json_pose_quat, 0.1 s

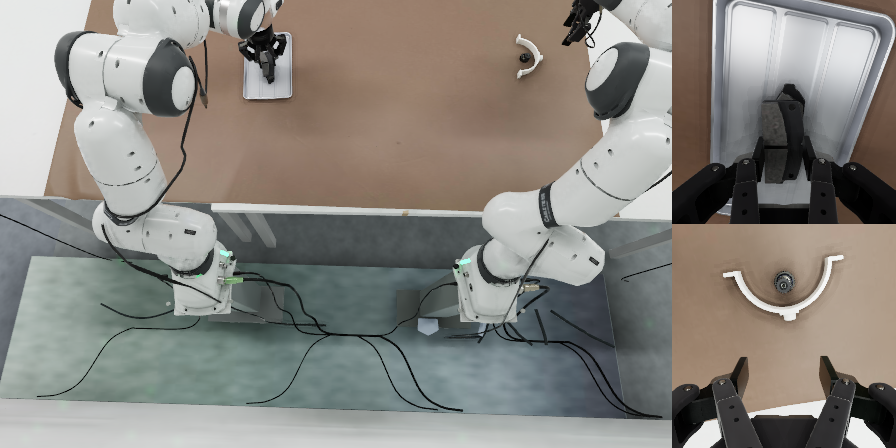R 633 -613 129, 0 0 -100, 98 -22 0, 65. L 588 248 27, 0 -1 -100, 24 -97 1, 39. Camera -230 24 1069, 29 0 -96, 3 -100 1
{"right": {"position": [0.633, -0.613, 0.129], "rotation": [0.001, -0.780, -0.626, -0.001], "gripper": 0.065}, "left": {"position": [0.588, 0.248, 0.027], "rotation": [0.003, 0.993, 0.120, -0.001], "gripper": 0.039}}

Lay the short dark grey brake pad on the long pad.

{"left": {"position": [0.587, 0.249, 0.029], "gripper": 0.054}}
